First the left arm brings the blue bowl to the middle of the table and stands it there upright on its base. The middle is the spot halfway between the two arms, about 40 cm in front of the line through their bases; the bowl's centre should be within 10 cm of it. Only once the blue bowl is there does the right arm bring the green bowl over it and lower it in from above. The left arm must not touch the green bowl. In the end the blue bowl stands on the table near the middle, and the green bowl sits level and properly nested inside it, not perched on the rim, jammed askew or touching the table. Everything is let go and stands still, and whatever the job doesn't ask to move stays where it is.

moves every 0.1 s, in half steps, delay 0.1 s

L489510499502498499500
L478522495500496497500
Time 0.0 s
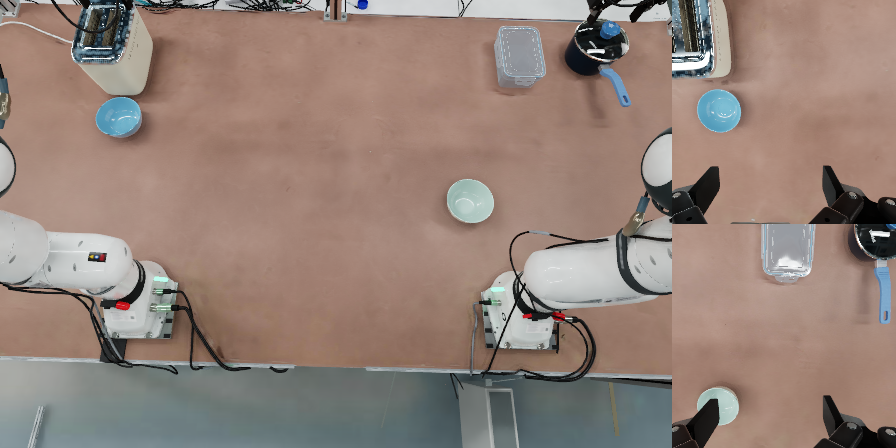C572 R653669415504600493600496503089e633613303 L383666425501600498600499493089e368612309

L458538494502492496495
L445550491503488492495
L430564486505484490491
L422572477505484488495
L410584469507482486491
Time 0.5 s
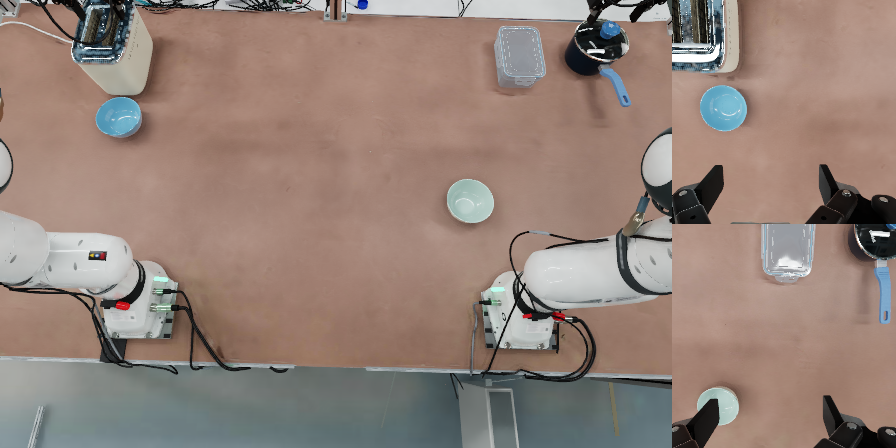C572 R653669415504600493600496503089e633613303 L376674426503600498600497499084e367612309

L402592465508480485495
L395604463508478482489
L392610463508476482493
L394616465508476482488
L396618468510476484494
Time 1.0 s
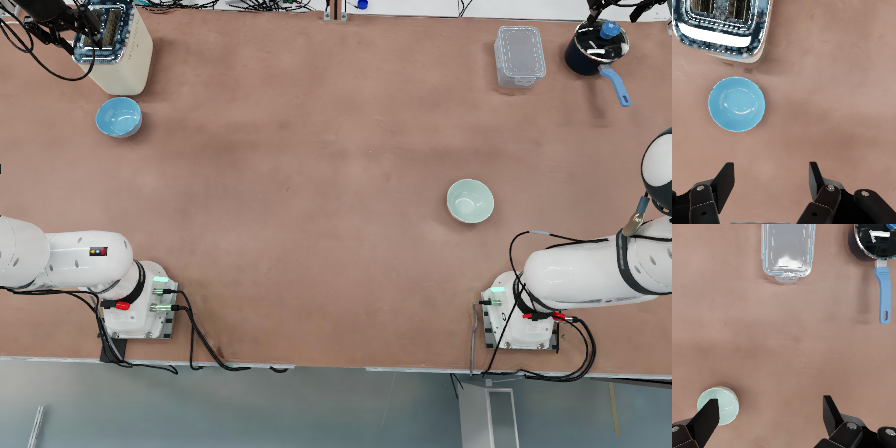C572 R653669415504600493600496503089e633613303 L356693423510599500598490515068e364611305

L402622471510476484488
L404624477510476484494
L406632483508476482488
L407638490507474484494
L415640496507476486490
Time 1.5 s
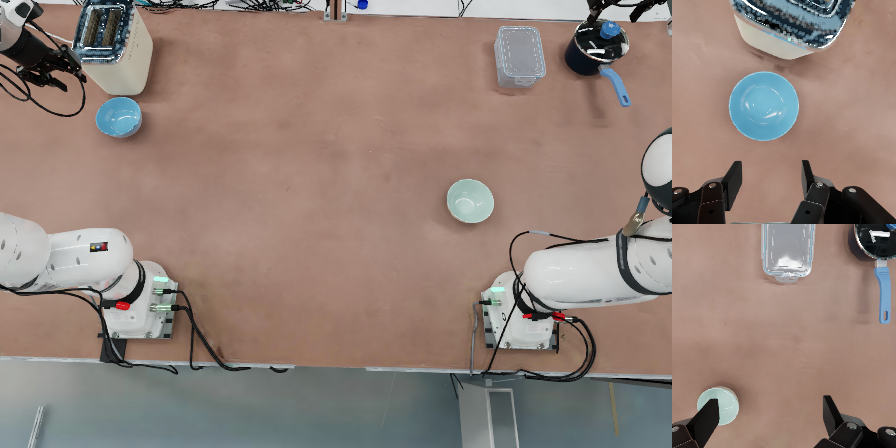C572 R653669415504600493600496503089e633613303 L333719417521598507592478533052e360612307

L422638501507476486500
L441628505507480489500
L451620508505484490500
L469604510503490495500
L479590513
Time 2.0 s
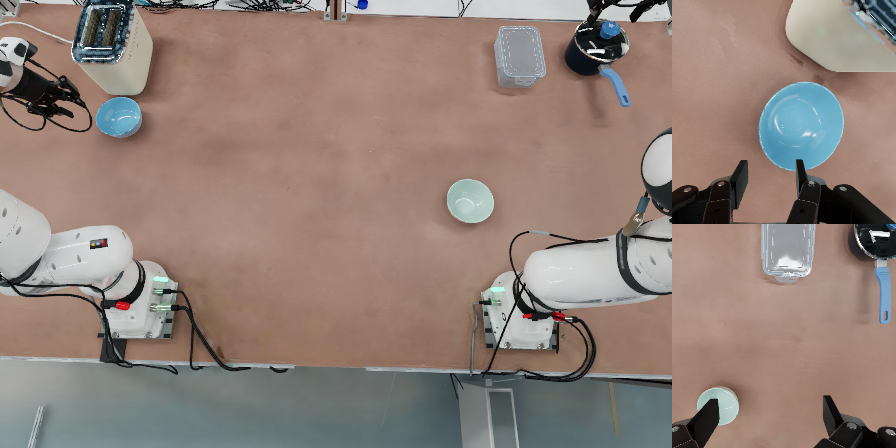C572 R653669415504600493600496503089e633613303 L321743416527595513584470545046e355615320

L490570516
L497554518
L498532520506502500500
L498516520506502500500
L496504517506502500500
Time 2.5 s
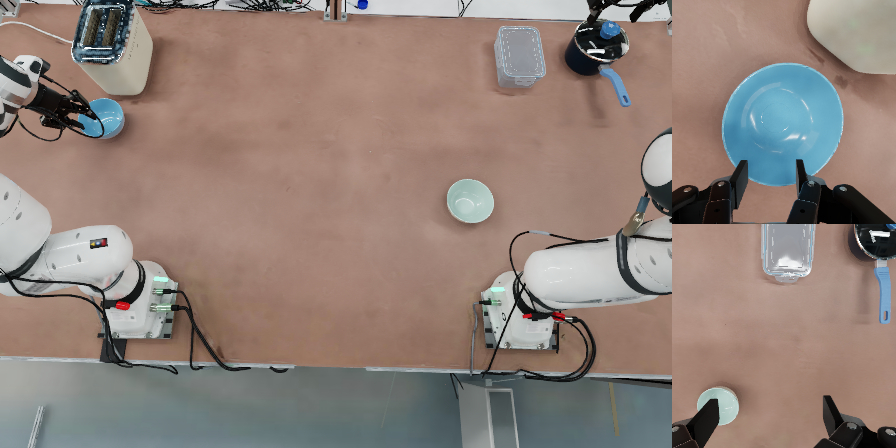C572 R653669415504600493600496503089e633613303 L320758416528595512582469548046e353620330

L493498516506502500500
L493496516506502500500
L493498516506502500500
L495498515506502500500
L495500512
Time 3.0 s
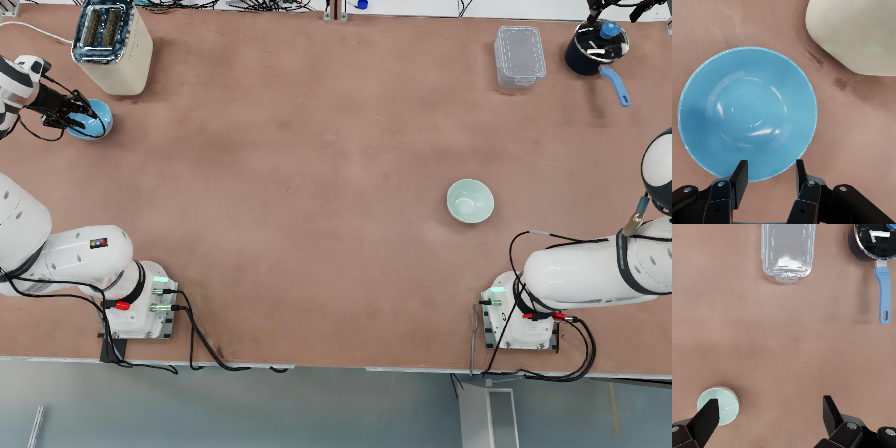C572 R653669415504600493600496503089e633613303 L320758417528595513583469547046e352620330

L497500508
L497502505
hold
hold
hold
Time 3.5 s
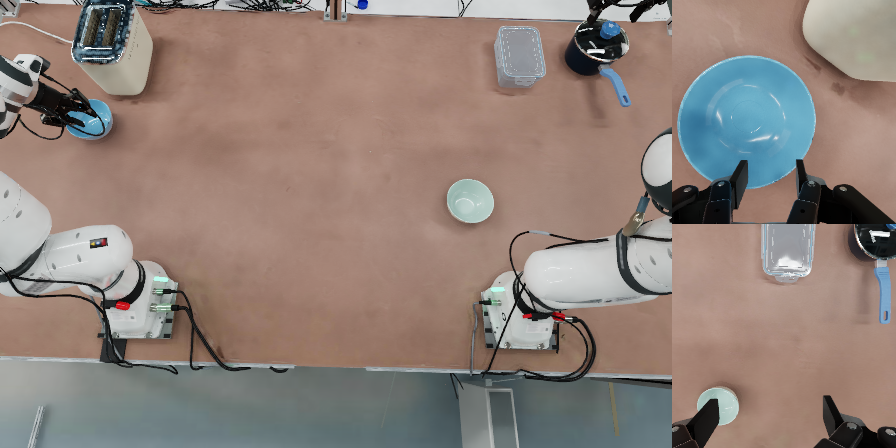C572 R653669415504600493600496503089e633613303 L319758418528595515583468546046e352620331

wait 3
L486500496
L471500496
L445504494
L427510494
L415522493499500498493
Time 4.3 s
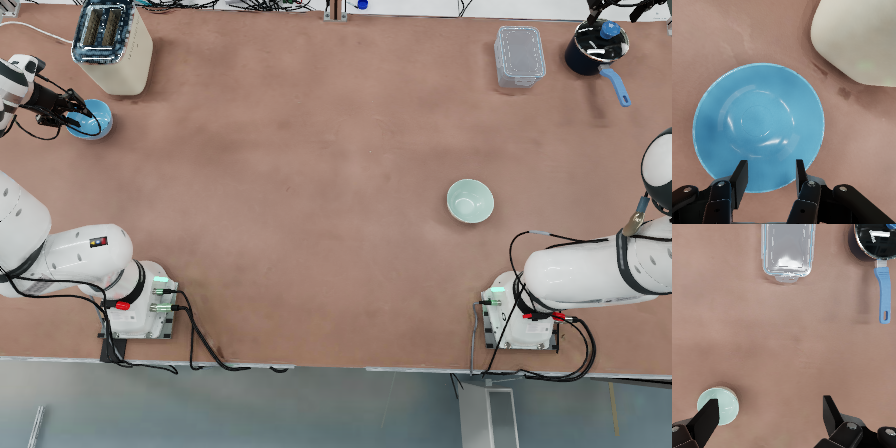C572 R653669415504600493600496503089e633613303 L315758418527595516583469546046e351621332

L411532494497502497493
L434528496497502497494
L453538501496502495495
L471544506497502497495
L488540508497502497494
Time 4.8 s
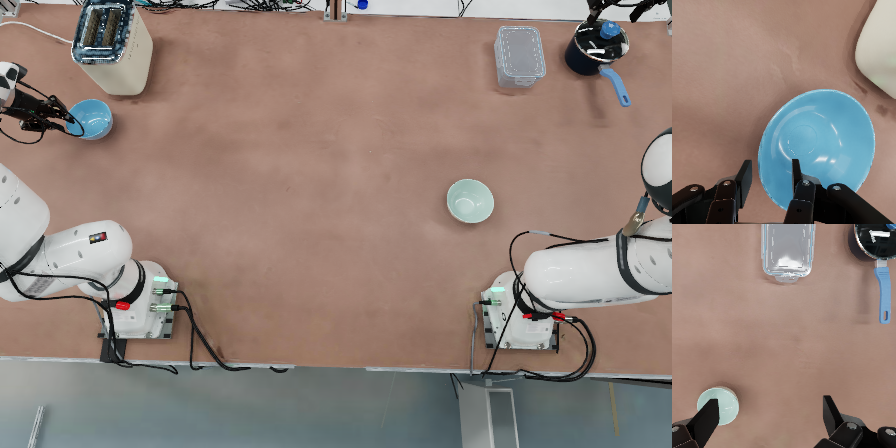C572 R653669415504600493600496503089e633613303 L300764417527595516583469546036e345626337

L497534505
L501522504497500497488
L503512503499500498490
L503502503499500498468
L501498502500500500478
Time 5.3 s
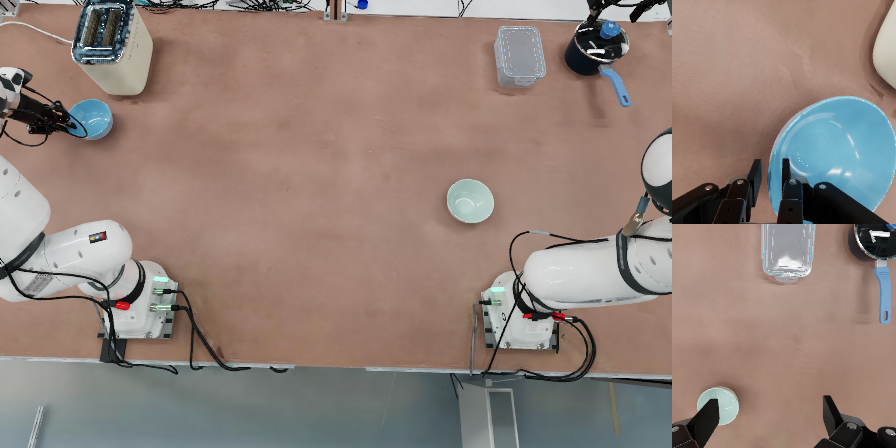C572 R653669415504600493600496503089e633613303 L299770418528595515583468546021e343629341

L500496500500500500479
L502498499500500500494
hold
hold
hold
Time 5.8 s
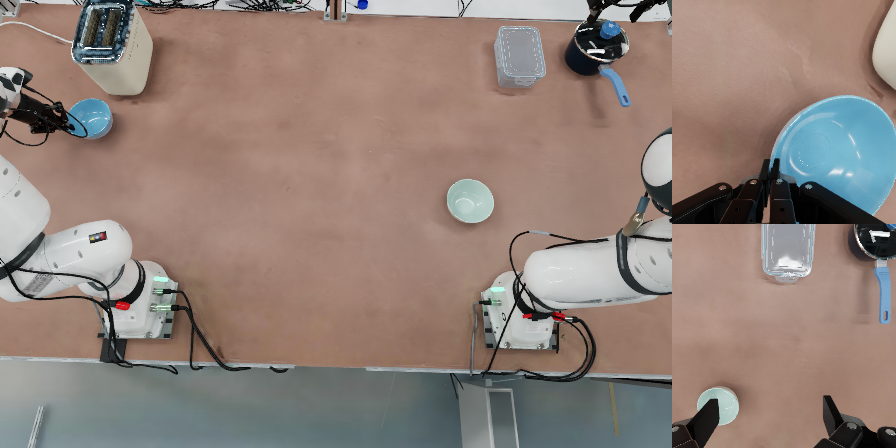C572 R653669415504600493600496503089e633613303 L299770418528595515583468546005e343629341

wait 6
L502482499
L504468499
L516444497
L528424492
L551418483
L568422471
L567442464494500500496
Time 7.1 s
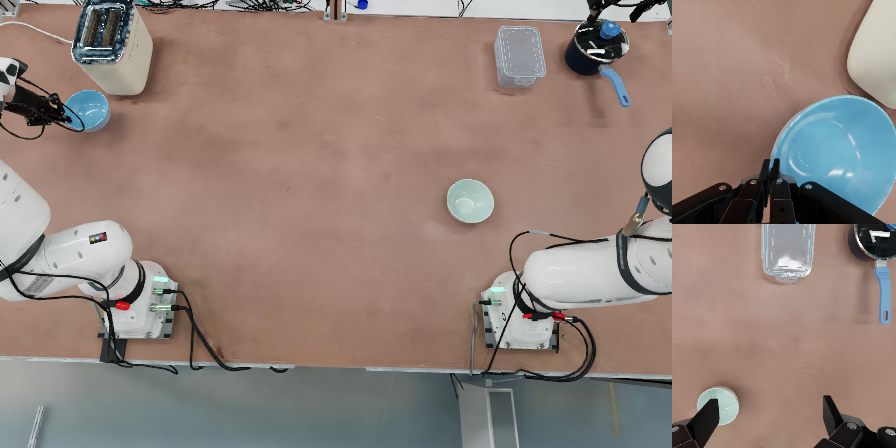C572 R653669415504600493600496503089e633613303 L302761420528594517583467545005e345626338

L556462460493500501496
L540478463493500501496
L528486465493500501496
L522488471494498502496
L519488473494498502496
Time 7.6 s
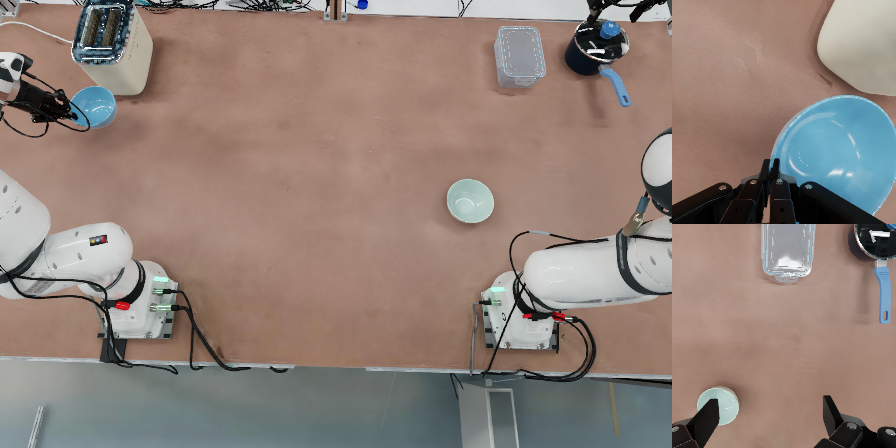C572 R653669415504600493600496503089e633613303 L310756418529594517583466545005e349621332

L520486475494498502496
L515488477495500504496
L510488478495500504496
L506490479495500504496
L504490480495498504496
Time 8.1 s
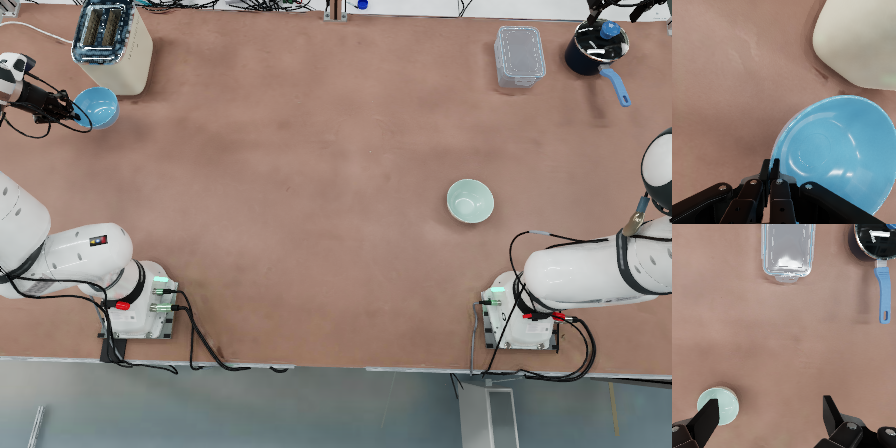C572 R653669415504600493600496503089e633613303 L312755418530594516583466545005e350621330

L504492480495498504496
L504492480495498504496
L504490483
L504492489
L500496494
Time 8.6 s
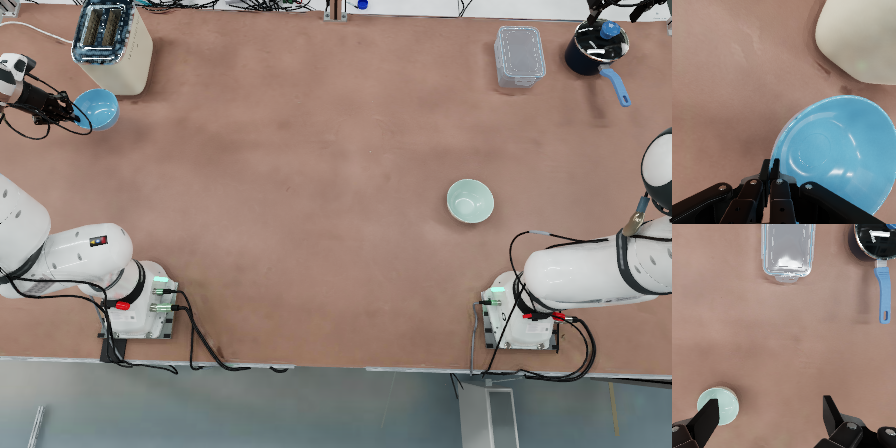C572 R653669415504600493600496503089e633613303 L313755416529595515583468546005e351620329

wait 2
L497504503
L497504503
L498502504
L498502504
L498502504
L497502503
L497502503
L497502503
L497502503
L497502503
L497502503
L498502504
L498502504
L498502504
R495512491500498503500 L514502501500502500496
R490522482500496503500 L528502499500506500496
R482540470500492506495 L551500496500508500496
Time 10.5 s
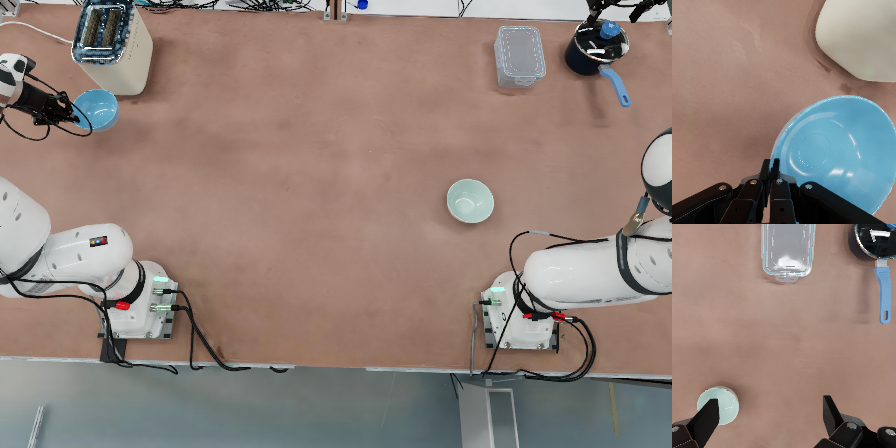C572 R653669415504600493600496503089e633613302 L314754415528595515583468546005e351619328

R475550458501488507495 L570498490500510500496
R463564442502484512491 L592496482500512500496
R456572427503482513500 L607492474501514502496
R449586412504478517491 L627484467501516502496
R442596402504476520494 L639478463503516500496
